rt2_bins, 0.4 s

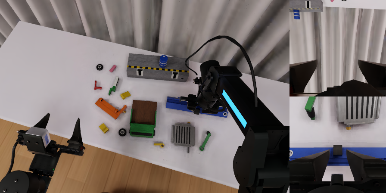R 424 -152 58, -5 0 -100, -3 100 0, 33. L 249 258 244, 99 3 -10, -3 100 -1, 84. Camera 149 6 763, 38 7 -92, 20 -98 0

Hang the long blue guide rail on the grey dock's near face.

0 129 128 121 128 128 128 158 128 128 128 128 128 128 0
